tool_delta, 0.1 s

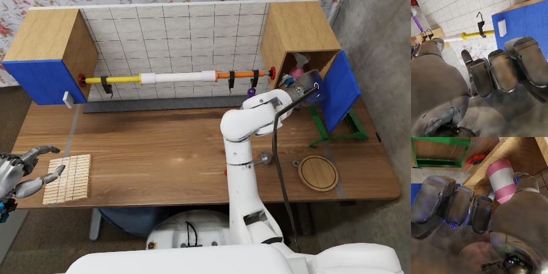R 279 591 576, 0 70 71, -100 0 -1, 37, tips -47 -142 241, -45 -189 241, -19 -147 138, 2 -149 134, 22 -156 126. L -388 615 308, 59 47 66, -19 -71 68, 32, tips -73 147 226, -72 188 226, -35 155 128, -17 158 123, 1 165 116. Camera 903, 0 85 52, 100 0 0

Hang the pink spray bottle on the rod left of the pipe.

R500500500500500500463t500501500i500501500r500500500 L500500500500500500502t500500500i500499500r500500500
